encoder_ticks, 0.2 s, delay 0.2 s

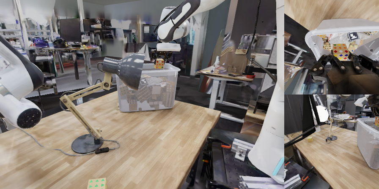R joints -22 15 -17 -110 -8 149 28, 549 -458 332, 23 -37 -90, 87 49 2, 57. Camera 283 589 505, 32 -88 -35, -94 -35 1
1793,2223,1855,799,1957,3745,2362,57

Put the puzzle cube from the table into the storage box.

1766,2320,1864,826,1970,3824,2338,17
